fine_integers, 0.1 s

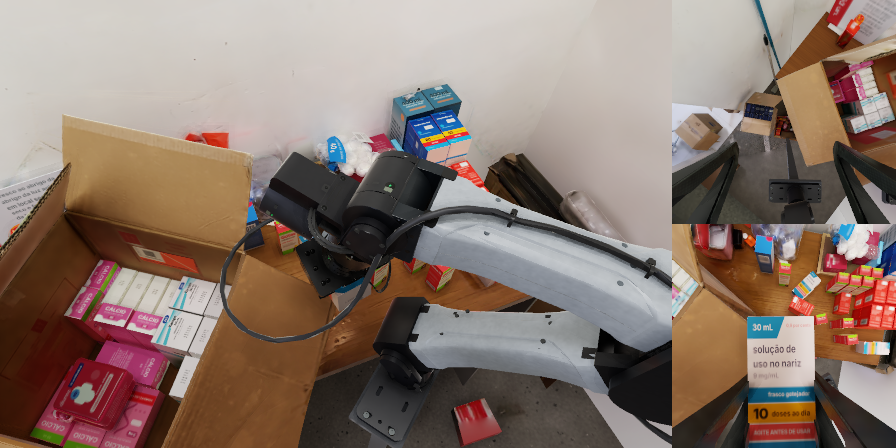R 144 -256 324, 33 -22 -92, -46 -88 4, 50. L 268 277 491, 45 1 -89, 3 -100 0, 98. Camera -21 -11 831, 32 -49 -81, -84 -54 -1
14399,-25634,32446,28668,-6928,5736,5013,26774,27741,49139,-30517,-411,-7220,9816

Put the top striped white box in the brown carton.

19150,-21287,35658,28656,-7148,6623,4552,26797,27738,49161,-30515,-415,-7243,9820
